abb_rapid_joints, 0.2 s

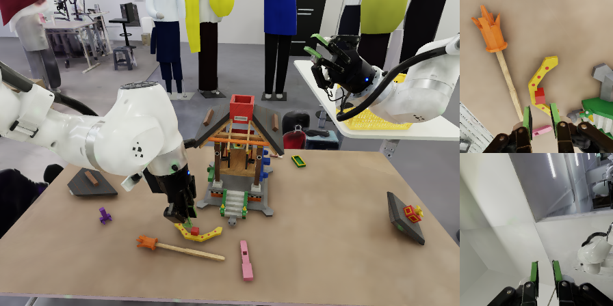R joints -1 5 -1 -124 111 65 -19, 501 -156 457, -12 85 51, -26 47 -84, 23. L joints -33 -17 -5 -151 -17 139 -104, 321 120 78, -3 -19 -98, 98 -18 0, 30. Camera -101 18 577, 82 1 -57, 3 -100 2
T_ROB_R: MoveAbsJ [-1.2,4.8,-0.6,-123.8,110.7,64.9,-19.0], vmax, fine, tool0;
T_ROB_R: g_MoveTo 22.6;
T_ROB_L: MoveAbsJ [-33.0,-16.5,-5.4,-151.3,-17.4,139.4,-104.2], vmax, fine, tool0;
T_ROB_L: g_MoveTo 29.5;

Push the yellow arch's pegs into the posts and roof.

T_ROB_R: g_MoveTo 22.7;
T_ROB_L: MoveAbsJ [-33.2,-16.2,-5.5,-151.6,-17.7,140.3,-104.1], vmax, fine, tool0;
T_ROB_L: g_MoveTo 30.2;
